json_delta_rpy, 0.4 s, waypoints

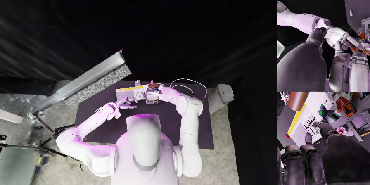R 534 -24 103, 65 34 -67, 23 -94 -25, 17, tips -42 -83 196, -42 -109 197, -26 -79 97, -5 -80 91, 14 -85 82. L 391 63 200, -20 -96 -20, 91 -10 -41, 37, tips -45 79 194, -44 126 194, -22 83 95, -3 85 90, 15 90 78. Camera 7 29 1301, 40 1 -91, 1 -100 -1

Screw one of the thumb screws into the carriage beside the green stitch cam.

{"right": {"position": {"x": 0.0, "y": 0.3, "z": -5.1}, "rotation": {"roll": -0.1, "pitch": 0.0, "yaw": 0.1}, "grip": 0.00, "thumb": {"thumb_x": -0.3, "thumb_y": 0.5, "thumb_z": 0.2}, "index": {"index_x": 0.1, "index_y": 0.1, "index_z": -0.1}, "ring": {"ring_x": 0.0, "ring_y": 0.1, "ring_z": 0.1}}, "left": {"position": {"x": 0.2, "y": 0.1, "z": -0.1}, "grip": 0.40, "thumb": {"thumb_x": 0.1, "thumb_y": 0.3, "thumb_z": -0.1}, "index": {"index_x": 0.2, "index_y": -0.5, "index_z": -0.1}, "middle": {"middle_x": -0.1, "middle_y": 0.1, "middle_z": -0.1}}}
